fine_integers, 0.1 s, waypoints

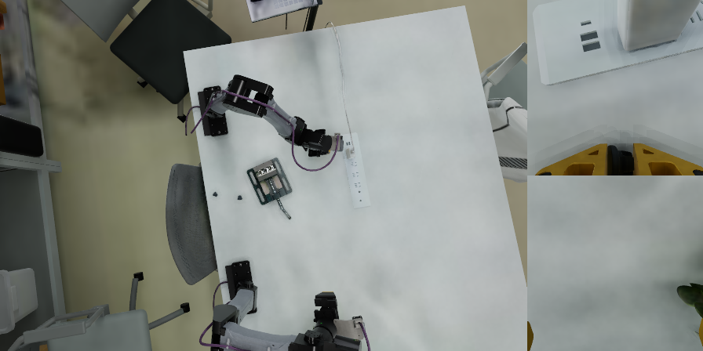R 275 -396 299, 43 1 -90, -1 -100 -2, 93. L 416 134 17, 65 -16 -74, -25 -97 -1, 10. Camera 127 -18 1262, 1 7 -100, 99 -17 0
27528,-39632,29942,-30495,265,-6875,9300,41606,13444,1746,28349,-3586,10974,993

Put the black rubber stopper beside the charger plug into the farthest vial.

27527,-39629,29945,-30493,264,-6876,9300,40287,13352,3227,29803,1265,10608,464
